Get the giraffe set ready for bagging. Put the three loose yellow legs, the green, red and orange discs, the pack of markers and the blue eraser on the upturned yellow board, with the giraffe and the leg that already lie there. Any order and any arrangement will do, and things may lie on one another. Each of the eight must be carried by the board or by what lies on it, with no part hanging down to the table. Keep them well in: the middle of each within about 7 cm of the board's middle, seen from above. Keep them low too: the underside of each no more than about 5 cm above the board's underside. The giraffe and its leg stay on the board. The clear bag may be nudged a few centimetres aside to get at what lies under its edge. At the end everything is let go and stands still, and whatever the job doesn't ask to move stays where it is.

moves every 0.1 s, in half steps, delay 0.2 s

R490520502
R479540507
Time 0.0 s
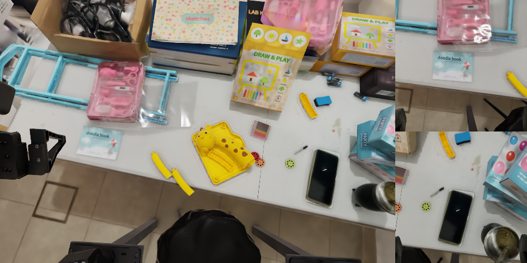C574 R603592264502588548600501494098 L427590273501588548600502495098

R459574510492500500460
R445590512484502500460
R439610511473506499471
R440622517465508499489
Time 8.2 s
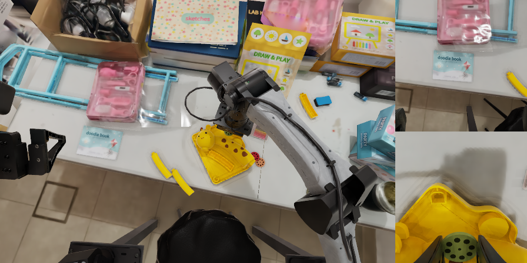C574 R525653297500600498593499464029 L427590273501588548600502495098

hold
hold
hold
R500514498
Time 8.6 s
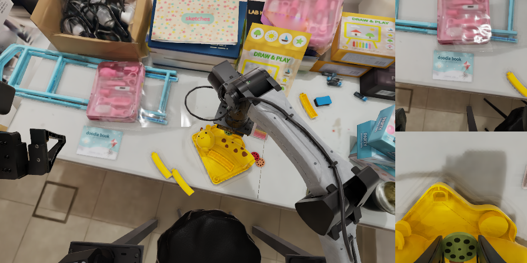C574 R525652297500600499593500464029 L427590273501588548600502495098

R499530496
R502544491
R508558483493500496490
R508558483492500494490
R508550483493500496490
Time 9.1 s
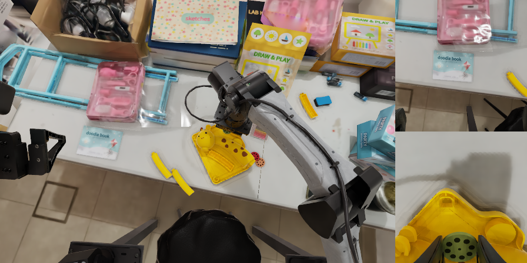C574 R524654298498600502593503464029 L427590273501588548600502495098

R507536486493500496514
R508528483493500496512
R507522486495500495510
R507522486495500495500
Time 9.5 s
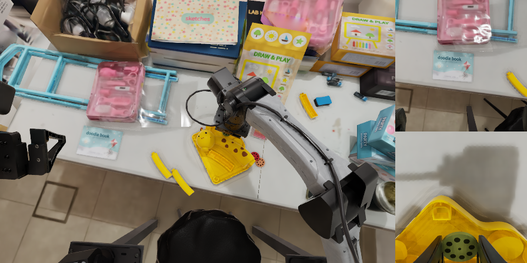C574 R524659298498600501593502464035 L427590273501588548600502495098

R507520488495500495500
R507520488495500495500
R500502498
R492484510
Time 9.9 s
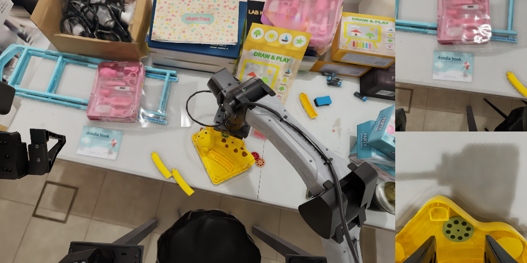C574 R524660297499600500593501464040 L427590273501588548600502495098

R485454520505500503500
R483450523510500506500
R526468481501512504533
R561476449497524503533
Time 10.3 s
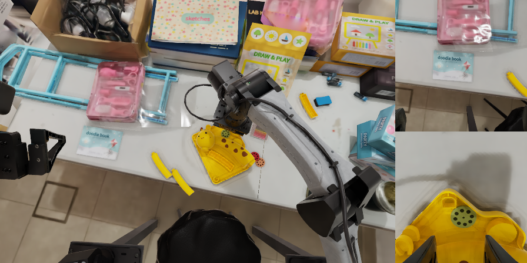C574 R523652299497600503593504464040 L427590273501588548600502495098

R600482413486556503516
R620478403484586508500
R612506414483590506500
R596532422483580504500
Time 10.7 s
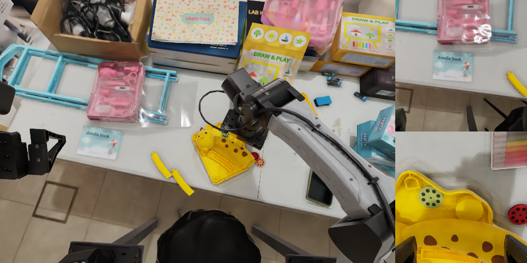C574 R533648288496600500587503450073 L427590273501588548600502495098

R553558449484552502500
R525568469488528501500
R505548488494514501500
R506528490494506500500
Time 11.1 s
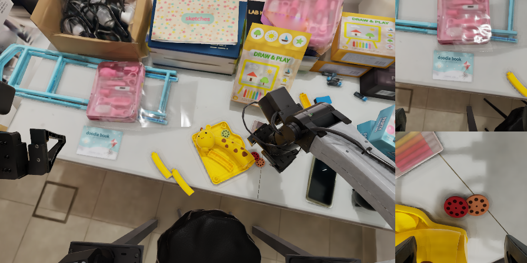C574 R548652277494600496563501422073 L427590273501588548600502495098

R505514497494504500500
R504512499
R504512499
R504512499
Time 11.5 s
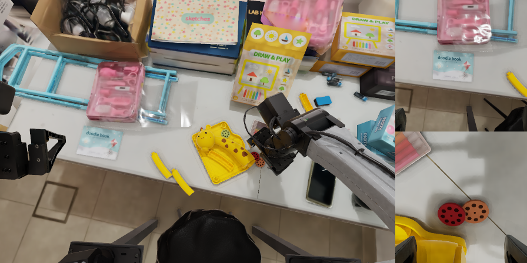C574 R548655276493600496560501420073 L427590273501588548600502495098

R504512499
R504512499
R502512500
R502510500
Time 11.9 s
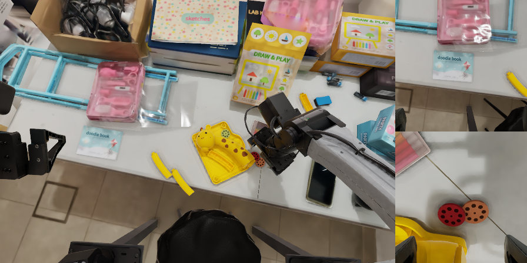C574 R548655276493600495560501420073 L427590273501588548600502495098

R500508500
hold
hold
hold
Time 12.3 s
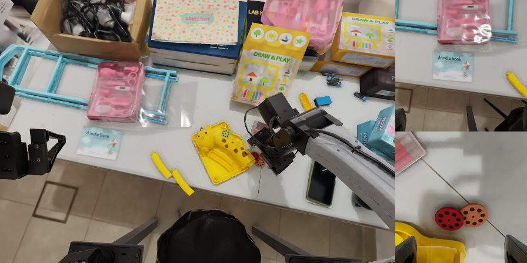C574 R549657276493600494559499420073 L427590273501588548600502495098

R500512500502498500500
R501526496502496500500
R502540491
R504550484496494499500
R504546484496494499500
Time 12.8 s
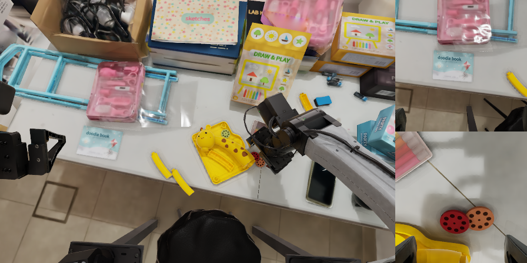C574 R548659277492600496559501420073 L427590273501588548600502495098

R505538486496494499500
R503524489498496499500
R504514491
R503510489
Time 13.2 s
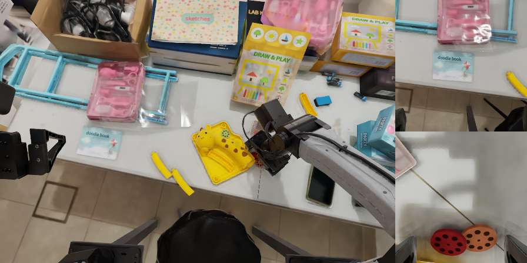C574 R549665277493600495560500420073 L427590273501588548600502495098

R504508491
R502506491
R502506491
R502506493
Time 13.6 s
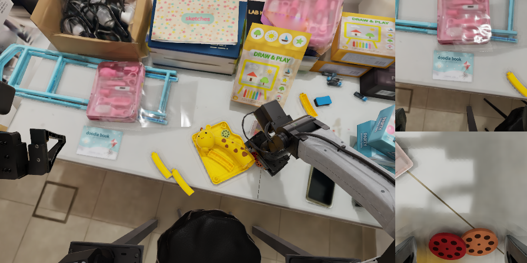C574 R549665276493600495560500420073 L427590273501588548600502495098

R502504493
R502504493498496499460
R500504494498496499460
R500504494498498499460
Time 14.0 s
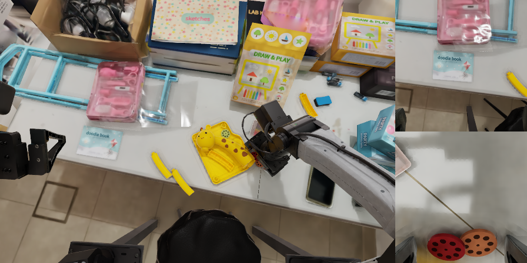C574 R549666276493600495560500420063 L427590273501588548600502495098

R500504494498498499466
R501504496498500499472
R501504496498500499472
R501504496498500499472
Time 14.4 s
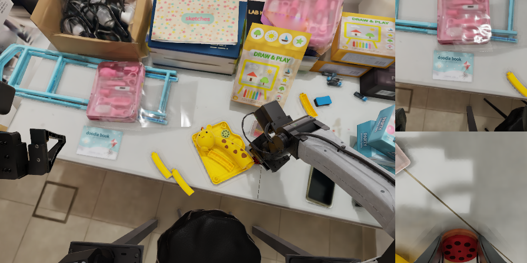C574 R549666276492600494561500421029 L427590273501588548600502495098

R509490504
R516476514
R512446522
R501416537507500502490
R478386551514490505490
R466370552516482504490
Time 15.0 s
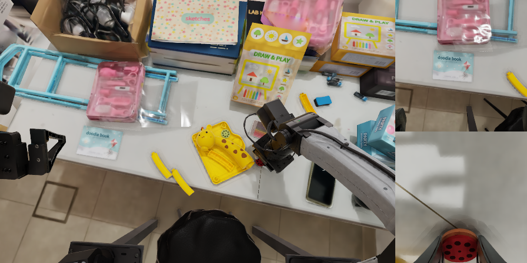C574 R551663274495599489561494421029 L427590273501588548600502495098

R424396575519454503490
R385436591521428501490
R366482590520418497490
R374502582520420497490
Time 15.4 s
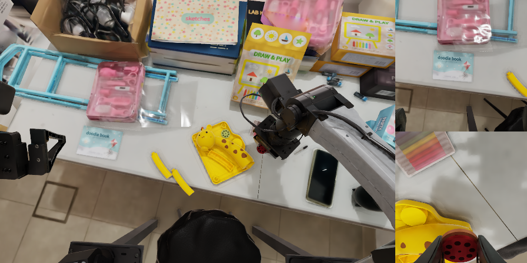C574 R545646283494599492570498429029 L427590273501588548600502495098

R417520564516446496490
R452534547512466497490
R484544527509484496490
R494546518510492498490
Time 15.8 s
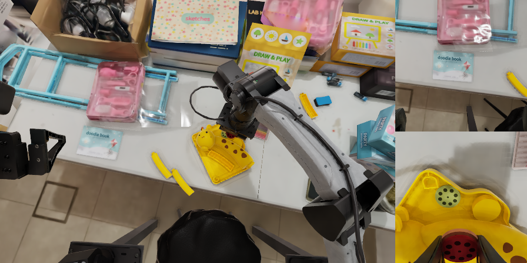C574 R525651294497600494591500458029 L427590273501588548600502495098

R501540512508494498490
R510530506505496497490
R506506509506498499490
R506492509506498499490
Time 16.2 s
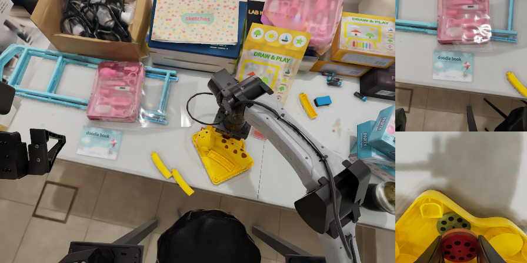C574 R524662295498600494593499462029 L427590273501588548600502495098

R503484512508498498490
R501482510508500498490
R501484510508500498490
R503482512508500498490
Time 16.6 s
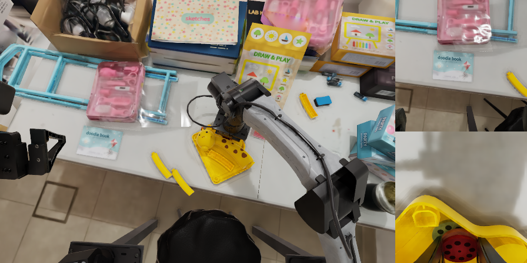C574 R524664295499600494593499463029 L427590273501588548600502495098

R503484512508500498490
R503484512508500498490
R502484510508500500490
R502484510506500500490
R500484508
R499486502
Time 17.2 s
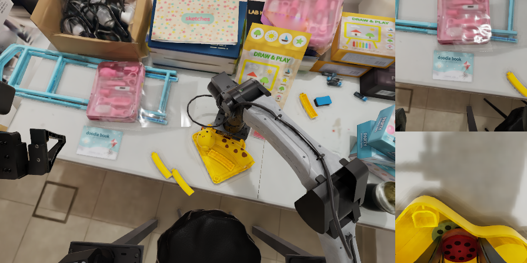C574 R525664296500600495593498463029 L427590273501588548600502495098

R496486501
R494486501
R496488499
R496494499
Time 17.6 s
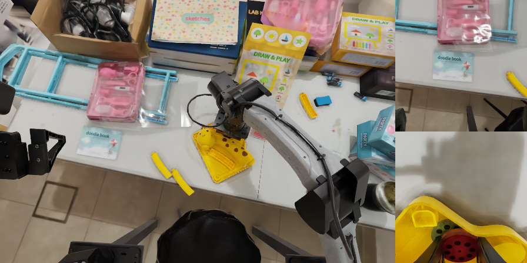C574 R525663296501600497593498463029 L427590273501588548600502495098

R496496499
R495498497
R496500499
R496500499
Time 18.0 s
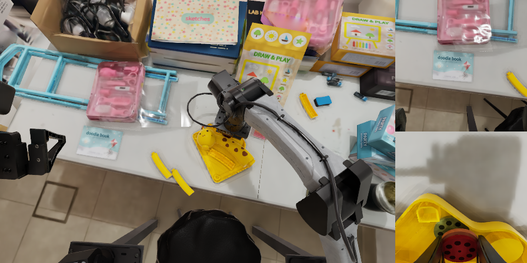C574 R525662297500600497593499464029 L427590273501588548600502495098

R494500500
R496500499
hold
hold
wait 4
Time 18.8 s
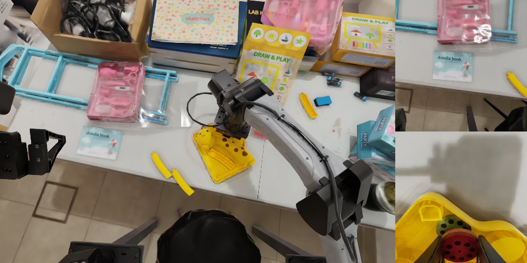C574 R525662297499600497593500464029 L427590273501588548600502495098

R500496500500500498514
R500492500500500498512
R502496500500500498510
R503506497
R499494502
R493478512
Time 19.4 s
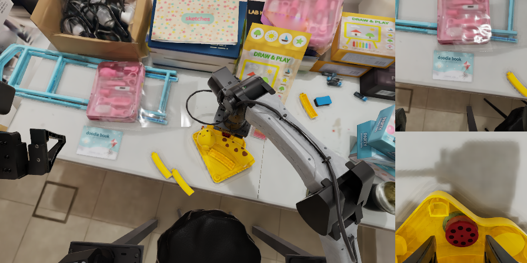C574 R524660298498600499593501464041 L427590273501588548600502495098

R488462519503502503500
R491470515505502503500
R539492500498498499500
R581504496497494497500
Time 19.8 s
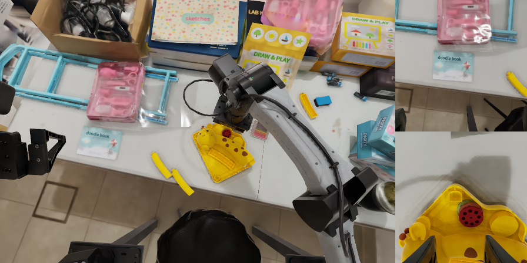C574 R522648300495600504593506464041 L427590273501588548600502495098

R631510487494480493500
R659498491499470494500
R666498489500456494500
R663508483498446492500
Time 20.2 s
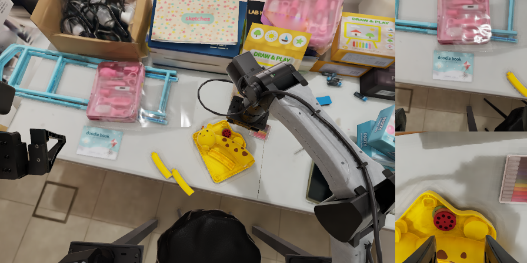C574 R535647300495600503594505467041 L427590273501588548600502495098

R659516482498438490500
R658520487497432488500
R653518509497432488500
R648516530498432490500
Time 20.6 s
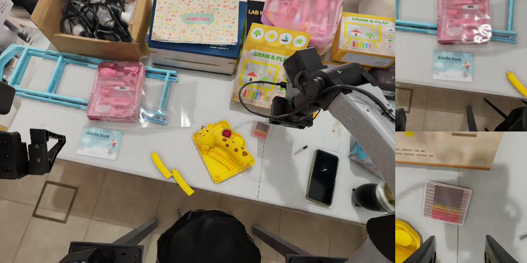C574 R562645300496600505599505487041 L427590273501588548600502495098

R624518565498436490500
R601524598496440491500
R572556597494450491500
R555576587496460491500
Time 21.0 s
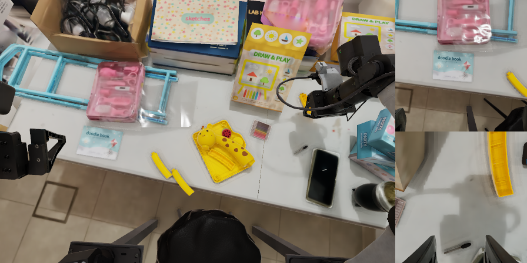C574 R586641309497600509599502514041 L427590273501588548600502495098

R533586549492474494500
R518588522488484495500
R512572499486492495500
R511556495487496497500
